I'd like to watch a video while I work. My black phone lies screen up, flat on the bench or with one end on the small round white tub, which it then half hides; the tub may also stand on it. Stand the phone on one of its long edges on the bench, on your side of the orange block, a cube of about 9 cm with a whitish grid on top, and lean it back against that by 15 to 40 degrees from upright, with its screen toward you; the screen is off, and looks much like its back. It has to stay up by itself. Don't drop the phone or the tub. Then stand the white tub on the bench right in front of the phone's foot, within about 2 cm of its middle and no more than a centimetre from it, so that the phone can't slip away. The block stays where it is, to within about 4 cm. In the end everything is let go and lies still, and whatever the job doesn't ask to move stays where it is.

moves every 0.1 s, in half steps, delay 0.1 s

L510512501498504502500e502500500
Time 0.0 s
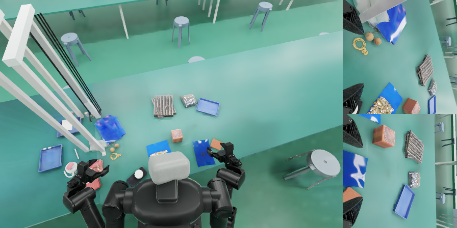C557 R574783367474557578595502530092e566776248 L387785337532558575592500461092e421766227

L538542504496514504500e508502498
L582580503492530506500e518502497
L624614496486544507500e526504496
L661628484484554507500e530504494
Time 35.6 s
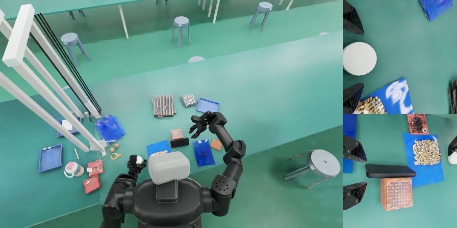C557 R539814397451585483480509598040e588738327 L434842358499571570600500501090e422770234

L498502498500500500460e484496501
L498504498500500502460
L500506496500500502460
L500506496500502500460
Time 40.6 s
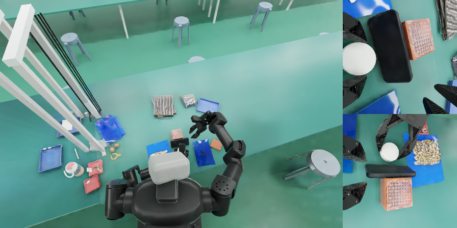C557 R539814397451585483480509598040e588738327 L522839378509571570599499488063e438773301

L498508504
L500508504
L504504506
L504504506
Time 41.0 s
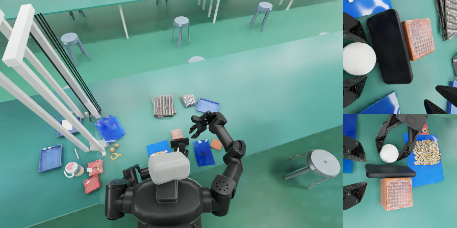C557 R539814397451585483480509598040e588738327 L522840379509571570599500488063e439772303

L504504506
L502506504e501492514
L502508504e499492514
L498508504
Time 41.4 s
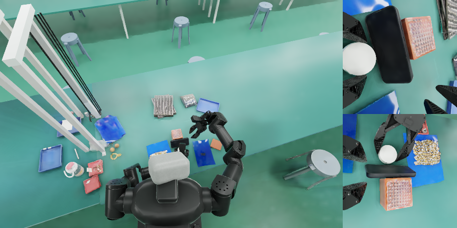C557 R539814397451585483480509598040e588738327 L523841380509571570599499488063e440772304

L498510502
L500508500
L500510498
L500500500
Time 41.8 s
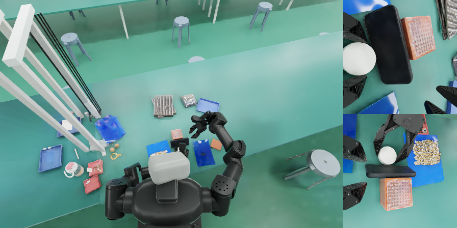C557 R539814397451585483480509598040e588738327 L523842381509571570599499488063e440771305

hold
hold
hold
hold
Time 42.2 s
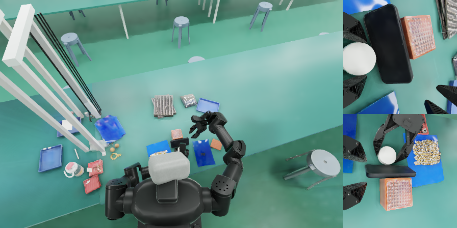C557 R539814397451585483480509598040e588738327 L523842380509571570599500487063e440771305

L498502500500500500514
L498502500500500500514
L500502500500500500512
L502500500502500500506
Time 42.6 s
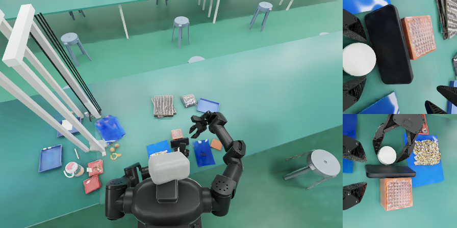C557 R539814397451585483480509598040e588738327 L522842380509571570599500487075e440771305

hold
hold
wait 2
L500490498
L500478498
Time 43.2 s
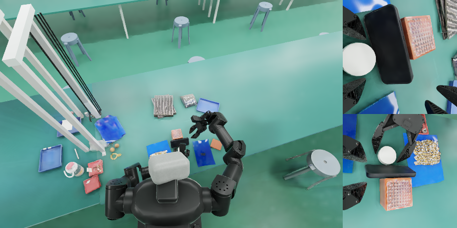C557 R539814397451585483480509598040e588738327 L523842380509571570599500487076e440771305

L498456494
L496440494
L498424492
L497416488
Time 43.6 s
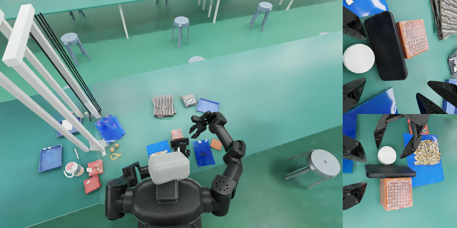C557 R539814397451585483480509598040e588738327 L522832377509571570599500487076e437771306

L498444494
L500478504
L496498504
L496498504
